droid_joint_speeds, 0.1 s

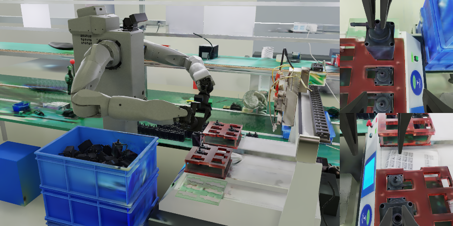R joints -43 -65 48 84 -38 -5 74, 597 -323 417, 5 81 -58, 100 -5 2, 10. L joints 74 19 -86 -85 52 38 32, 576 -228 413, -1 -70 -72, -100 0 1, 57. Camera 972 -1714 1017, -33 88 -34, 94 35 0

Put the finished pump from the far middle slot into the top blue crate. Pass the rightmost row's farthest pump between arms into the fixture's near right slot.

[0.03, 0.08, 0.02, -0.20, 0.05, 0.17, 0.06, 1.00, 0.00, 0.37, 0.04, -0.43, 0.04, 0.08, -0.03, 0.36]
